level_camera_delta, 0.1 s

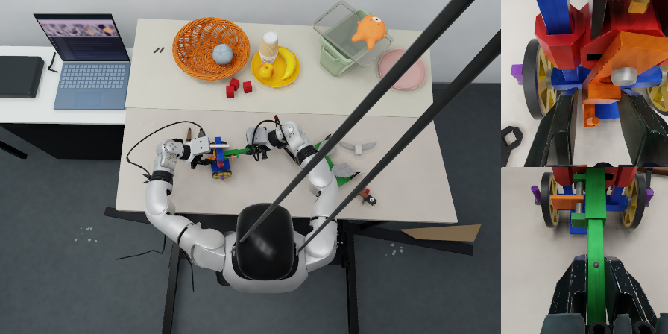R -2 966 371, -75 65 -13, -17 0 99, 11. L -121 995 360, 72 69 10, 14 0 -99, 29. Camera 1046, 1 95 31, 100 -1 0

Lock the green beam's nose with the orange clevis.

R503501502500502499489 L498499500500501500499
